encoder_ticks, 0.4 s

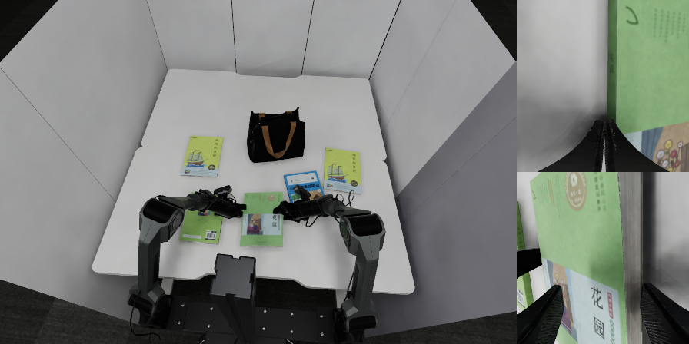R joints 12 121 -63 72 41 -43, 373 -85 48, 14 68 -72, -4 -72 -69, 55. L joints -18 122 -63 -67 27 37, 375 79 14, 20 -53 -83, 0 -84 54, 0. Camera -127 -21 1084, 56 3 -83, 8 -100 1
2189,3427,1327,2867,2514,1560,55,1839,3432,1329,1289,2354,2469,0

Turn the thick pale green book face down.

2327,3348,1233,2523,2500,1985,35,1810,3444,1329,1283,2381,2465,0
